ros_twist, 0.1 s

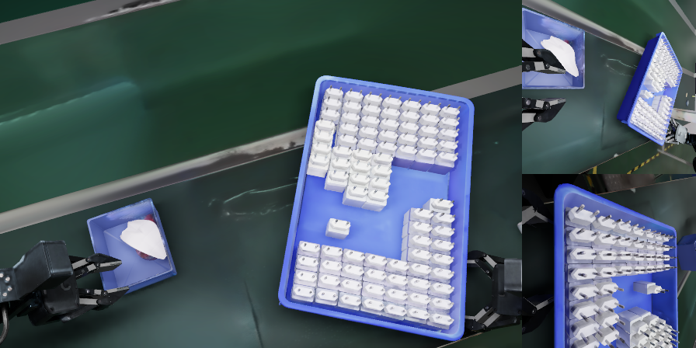R 167 -333 25, 33 59 -74, 87 -49 -1, 89. L 350 208 140, 3 -68 -73, -100 -5 0, 36. Camera 190 22 848, 33 -11 -94, -31 -95 0

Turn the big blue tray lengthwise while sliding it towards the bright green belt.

right_twist: {linear: {x: 0.023, y: 0.065, z: -0.003}, angular: {x: 0.05, y: -0.03, z: -0.20}}
right_gripper: {position: 0.088}
left_twist: {linear: {x: 0.000, y: 0.000, z: 0.000}, angular: {x: 0.00, y: 0.00, z: 0.00}}
left_gripper: {position: 0.036}
